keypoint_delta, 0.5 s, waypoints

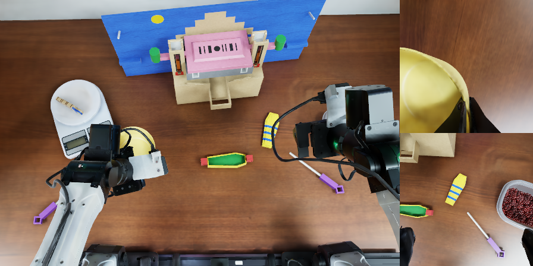R 244 653 247, -8 85 52, 99 -1 17, 94. L -164 807 201, 21 93 29, 26 23 -94, 5. Camera 895, -1 94 35, 100 1 0

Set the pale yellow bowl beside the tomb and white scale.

R500500500 L477515636517496490532497482
